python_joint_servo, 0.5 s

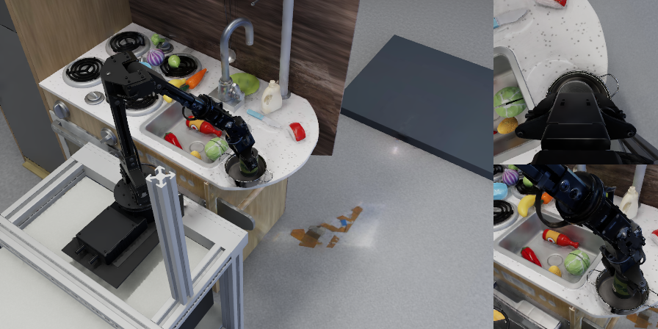R joints -24 0 49 2 22 -1, 249 -103 51, 31 -13 -94, -39 -92 0, 43. Camera -434 -600 963, 54 39 -74, 59 -81 0
arm.servo_j([-0.411, 0.006, 0.854, 0.028, 0.380, -0.014])
arm.gripper.move(0.043)

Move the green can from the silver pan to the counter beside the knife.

arm.servo_j([-0.408, -0.138, 0.765, 0.015, 0.618, 0.004])
arm.gripper.move(0.000)
